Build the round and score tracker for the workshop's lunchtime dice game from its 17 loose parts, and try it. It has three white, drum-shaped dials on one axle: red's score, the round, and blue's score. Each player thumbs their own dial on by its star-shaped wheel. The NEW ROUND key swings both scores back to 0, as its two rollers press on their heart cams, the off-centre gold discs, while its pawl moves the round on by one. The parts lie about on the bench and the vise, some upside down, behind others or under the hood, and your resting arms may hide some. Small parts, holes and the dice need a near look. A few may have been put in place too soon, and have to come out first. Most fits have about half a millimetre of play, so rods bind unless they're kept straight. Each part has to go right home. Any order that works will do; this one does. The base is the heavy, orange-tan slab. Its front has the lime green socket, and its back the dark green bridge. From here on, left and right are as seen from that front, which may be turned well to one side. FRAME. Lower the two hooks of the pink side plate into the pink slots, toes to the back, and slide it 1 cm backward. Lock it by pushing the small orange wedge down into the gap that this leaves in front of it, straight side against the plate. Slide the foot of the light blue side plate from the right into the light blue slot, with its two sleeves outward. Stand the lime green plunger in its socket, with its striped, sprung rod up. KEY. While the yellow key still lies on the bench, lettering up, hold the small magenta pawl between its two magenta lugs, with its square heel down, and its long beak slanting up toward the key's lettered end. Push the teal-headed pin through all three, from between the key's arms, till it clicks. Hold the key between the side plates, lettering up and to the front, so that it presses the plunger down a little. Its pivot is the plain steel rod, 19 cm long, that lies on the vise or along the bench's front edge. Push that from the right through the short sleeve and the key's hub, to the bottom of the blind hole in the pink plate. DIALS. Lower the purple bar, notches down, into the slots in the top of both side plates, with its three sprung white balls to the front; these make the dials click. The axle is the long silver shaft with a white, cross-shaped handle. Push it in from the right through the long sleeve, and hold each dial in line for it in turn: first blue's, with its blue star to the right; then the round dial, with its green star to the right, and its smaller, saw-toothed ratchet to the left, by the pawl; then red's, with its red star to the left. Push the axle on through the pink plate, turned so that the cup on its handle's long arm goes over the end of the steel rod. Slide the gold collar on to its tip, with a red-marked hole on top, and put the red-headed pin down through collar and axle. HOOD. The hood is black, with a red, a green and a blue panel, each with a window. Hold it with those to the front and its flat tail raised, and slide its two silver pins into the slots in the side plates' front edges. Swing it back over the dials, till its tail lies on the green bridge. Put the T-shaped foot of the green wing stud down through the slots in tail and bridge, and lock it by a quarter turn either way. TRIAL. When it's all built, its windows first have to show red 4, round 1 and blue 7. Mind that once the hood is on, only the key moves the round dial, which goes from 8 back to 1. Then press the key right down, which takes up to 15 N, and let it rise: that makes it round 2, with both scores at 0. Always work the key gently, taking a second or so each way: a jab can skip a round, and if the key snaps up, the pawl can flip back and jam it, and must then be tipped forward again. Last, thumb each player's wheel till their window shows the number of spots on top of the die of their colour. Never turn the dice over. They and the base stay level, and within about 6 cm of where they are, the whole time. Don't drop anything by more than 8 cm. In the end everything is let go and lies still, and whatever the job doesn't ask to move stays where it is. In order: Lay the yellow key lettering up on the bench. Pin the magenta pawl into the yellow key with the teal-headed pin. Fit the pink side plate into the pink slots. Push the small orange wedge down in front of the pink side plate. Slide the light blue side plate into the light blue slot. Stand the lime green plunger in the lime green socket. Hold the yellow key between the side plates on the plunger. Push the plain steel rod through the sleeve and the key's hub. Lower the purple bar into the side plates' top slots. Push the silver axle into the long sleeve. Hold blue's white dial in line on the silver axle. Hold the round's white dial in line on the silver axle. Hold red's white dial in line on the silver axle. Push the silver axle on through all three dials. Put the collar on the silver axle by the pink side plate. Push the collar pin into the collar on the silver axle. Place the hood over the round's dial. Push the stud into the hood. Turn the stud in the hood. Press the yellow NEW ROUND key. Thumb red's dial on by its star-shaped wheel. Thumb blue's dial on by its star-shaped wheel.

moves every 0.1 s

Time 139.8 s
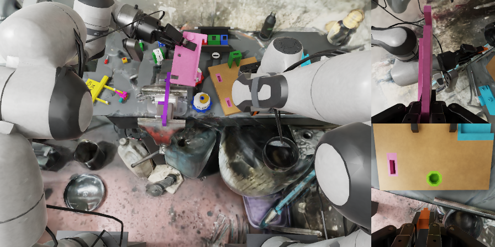C567 R564718350503600498597498526017e566572265 L508659374592512462500595530009e434597296

R536496483504497501490
R540496480504497501490
R543496479504498501490
R544496478504498501490
R542495479504497501490
